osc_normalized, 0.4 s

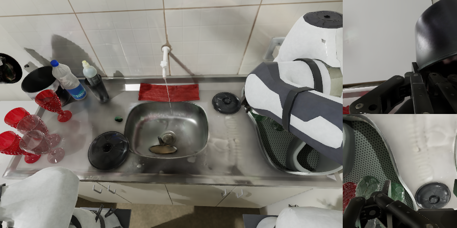R 352 -249 381, 9 -2 -100, 25 97 0, 88. L 546 820 366, 3 47 -88, 100 -8 -1, 8. Camera 2 -1 914, 55 8 -83, 4 -100 -7

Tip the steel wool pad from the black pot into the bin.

[0.000, 0.000, 0.000, 0.000, 0.000, 0.000, -1.00, 0.003, -0.063, -0.149, 0.206, 0.014, 0.000, 0.99]
